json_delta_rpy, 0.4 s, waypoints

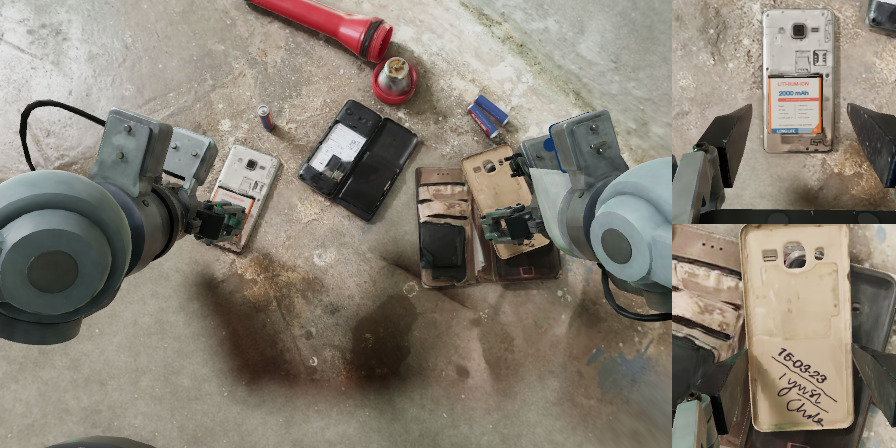R 441 -153 22, 21 17 -96, 64 -77 1, 69. L 318 177 74, 36 -1 -93, 0 -100 1, 62. Camera 216 -16 706, 19 8 -98, 35 -94 -1

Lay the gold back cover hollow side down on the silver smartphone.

{"right": {"position": {"x": -0.1, "y": 0.4, "z": 23.4}, "rotation": {"roll": 0.1, "pitch": 0.2, "yaw": -0.2}, "grip": 0.59}, "left": {"position": {"x": 4.5, "y": -3.1, "z": 3.0}, "rotation": {"roll": -3.9, "pitch": 0.1, "yaw": -0.4}}}
